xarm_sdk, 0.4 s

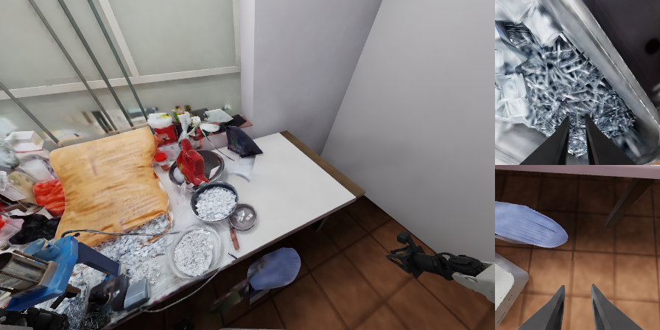R 400 -533 110, 47 27 -84, 50 -86 1, 30. L 164 729 26, 0 1 -100, -20 -98 0, 18. Base. Camera 159 58 833, 74 2 -67, 2 -100 -1
right.set_servo_cartesian([399.7, -532.7, 110.3, 179.6, -33.0, 30.5])
right.set_gripper_position(281)
left.set_servo_cartesian([163.8, 729.4, 25.9, -179.7, 0.2, -11.6])
left.set_gripper_position(169)
base.move(0.0, 0.0, 0.0)

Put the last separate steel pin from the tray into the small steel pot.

right.set_servo_cartesian([399.9, -532.9, 110.5, 179.4, -33.1, 30.6])
right.set_gripper_position(284)
left.set_servo_cartesian([163.9, 730.5, 23.1, -179.5, 0.1, -11.6])
left.set_gripper_position(0)
